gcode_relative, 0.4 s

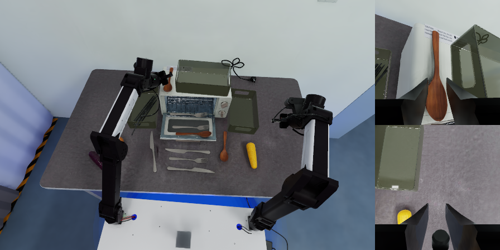R 390 -421 208, 49 0 -87, -2 -100 0, 24. L 572 132 249, 67 -37 -64, -1 -87 49, 27. Camera -90 8 939, 52 0 -85, 4 -100 2

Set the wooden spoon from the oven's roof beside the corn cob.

T1 G91 G1 X0.0 Y0.0 Z0.0 A0.0 B0.0 C0.0 S24.1
T2 G91 G1 X16.1 Y-6.8 Z-18.4 A0.3 B-0.3 C-0.7 S23.4
